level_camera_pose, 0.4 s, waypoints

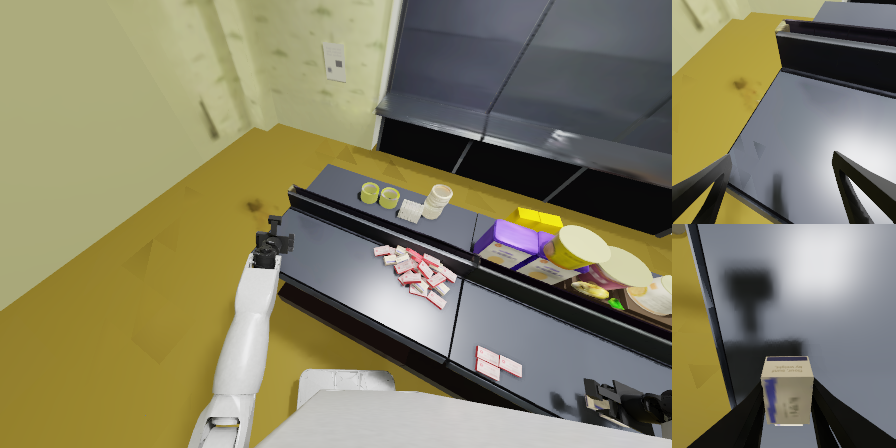R 798 841 -70, 0 100 -1, 44 1 90, 36. L -226 718 452, -6 61 79, 99 14 -3, 89. Base. Camera 896, 0 82 58, 100 0 0
R700710232500600499544501590036 L444680363494561579599514497089 B500500500

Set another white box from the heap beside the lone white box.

R700712232500600499544501590034
